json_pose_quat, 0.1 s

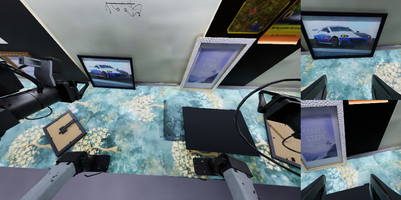R 222 -383 305, 90 -26 -36, -27 -96 2, 59. L 286 291 271, 84 -15 -53, -13 -99 7, 59. Camera 64 1 553, 48 2 -88, 2 -100 -1
{"right": {"position": [0.222, -0.383, 0.305], "rotation": [0.085, 0.817, -0.105, 0.560], "gripper": 0.059}, "left": {"position": [0.286, 0.291, 0.271], "rotation": [0.063, 0.873, -0.039, 0.482], "gripper": 0.059}}

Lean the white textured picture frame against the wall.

{"right": {"position": [0.217, -0.377, 0.290], "rotation": [0.070, 0.836, -0.105, 0.533], "gripper": 0.060}, "left": {"position": [0.254, 0.315, 0.253], "rotation": [0.032, 0.905, -0.002, 0.425]}}
